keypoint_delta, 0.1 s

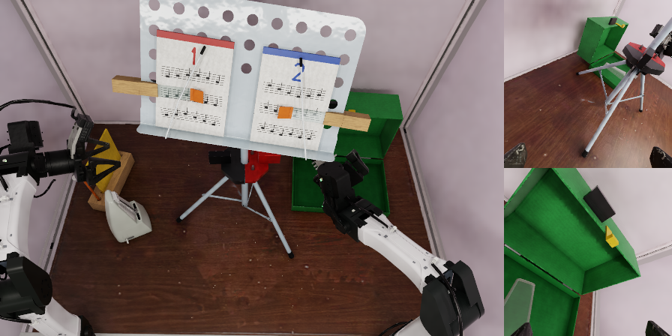R 253 867 564, 27 34 90, 63 -77 10, 84. L -342 796 532, 84 34 42, 52 -33 -79, 94. Camera 1113, 1 85 53, 100 -1 0

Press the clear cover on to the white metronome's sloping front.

R524539535473561433523610456 L483524453476579497457532508
